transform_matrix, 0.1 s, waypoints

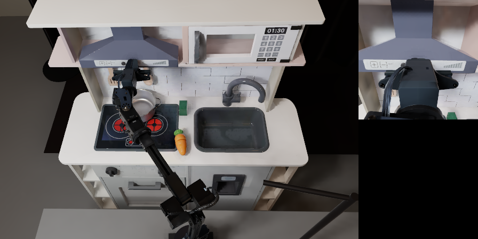R 394 139 280, 100 -4 -1, -4 -100 1, 0. Camera -200 9 864, 57 1 -82, -2 -100 -3
matrix: 0.006 -0.043 0.999 0.394 0.010 -0.999 -0.043 0.139 1.000 0.011 -0.006 0.280; gripper: 0.000

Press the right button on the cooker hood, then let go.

matrix: 0.019 -0.045 0.999 0.380 0.014 -0.999 -0.046 0.139 1.000 0.015 -0.019 0.280
